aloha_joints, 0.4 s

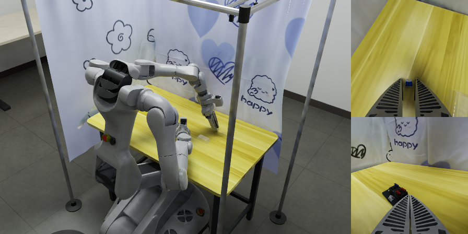R joints -89 -24 -25 -118 15 -21 10, 466 68 19, 68 65 -34, 66 -74 -10, 0. L joints -2 7 81 -62 -44 63 -29, 583 -119 24, 14 -35 -93, -93 -38 0, 31. Camera -849 -995 1239, 63 53 -56, 64 -77 0
[-0.036, 0.122, 1.408, -1.090, -0.765, 1.092, -0.513, 0.26, -1.547, -0.427, -0.442, -2.063, 0.255, -0.365, 0.173, 0.00]

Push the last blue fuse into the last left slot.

[-0.033, 0.119, 1.415, -1.080, -0.763, 1.083, -0.516, 0.26, -1.547, -0.427, -0.442, -2.063, 0.255, -0.365, 0.173, 0.00]
